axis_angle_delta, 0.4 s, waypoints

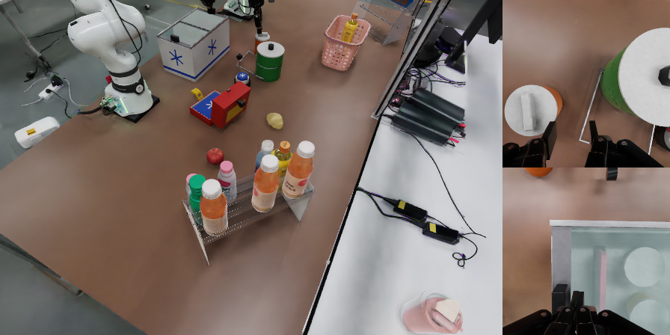R 24 62 206, 1 0 -100, 3 -100 1, 0. L 289 109 167, 21 3 -98, 41 -91 6, 40. Camera 867 -1152 877, -24 54 -81, 88 47 5

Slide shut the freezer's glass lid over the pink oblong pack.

right position: -0.2 0.3 0.0; rotation: 0.06 0.77 -0.63 1.0; gripper: 0.0
left position: -1.8 4.6 -0.2; rotation: 0.63 -0.09 0.77 5.0; gripper: 4.0
